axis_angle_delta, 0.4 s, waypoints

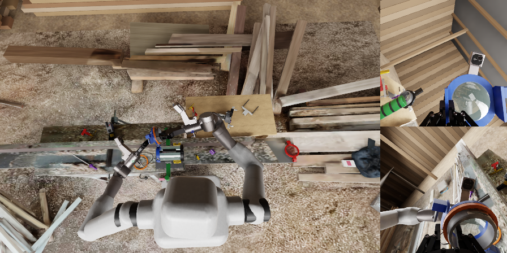R 347 150 341, -22 96 -17, 66 2 -75, 24. L 374 197 259, 62 -69 37, -47 4 88, 5. Camera 55 -8 1349, 32 0 -95, -3 -100 -1

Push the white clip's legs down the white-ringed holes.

right position: 0.8 -3.9 0.6; rotation: -0.92 0.01 -0.40 0.4; gripper: 2.4
left position: 0.0 0.0 0.1; rotation: -0.76 -0.58 -0.29 0.1; gripper: 0.0
